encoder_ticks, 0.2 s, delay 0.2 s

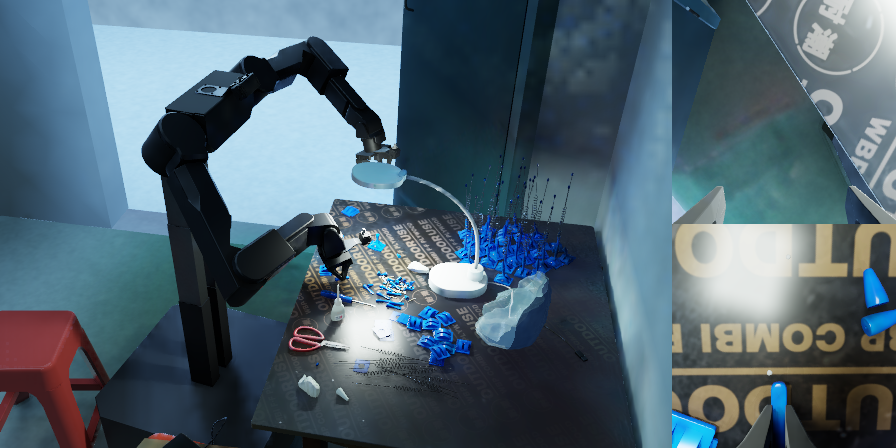R joints -52 30 87 -108 -57 -39 69, 380 -64 21, 21 16 -96, 64 -77 2, 6. L joints 44 -79 -72 110 75 7 -52, 338 385 73, 25 -11 -96, -42 -91 0, 60. Camera 880 -1461 1204, -29 77 -56, 94 35 0
1457,2389,3034,825,1400,1610,2831,6,2552,1147,1228,3298,2900,2129,1459,60

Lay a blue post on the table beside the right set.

1458,2389,3032,828,1392,1615,2828,0,2552,1147,1228,3298,2900,2129,1459,60
